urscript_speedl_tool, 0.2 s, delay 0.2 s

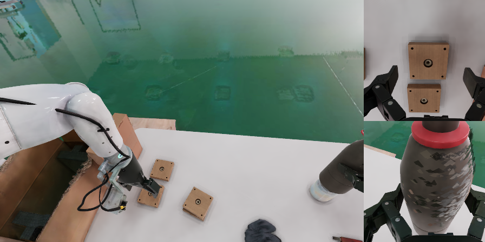R 403 497 245, -23 44 87, 97 0 26, 82. L -207 630 238, 0 100 -1, -96 0 28, 94. Camera 712, -9 75 66, 99 12 0

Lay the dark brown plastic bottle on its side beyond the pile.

speedl(in_tool([0.065, -0.024, 0.043, 0.05, -0.14, 0.66]), a=5) # right
rq_move(142) # right
speedl(in_tool([0.000, 0.000, 0.000, 0.00, 0.00, 0.00]), a=5) # left
rq_move(0) # left
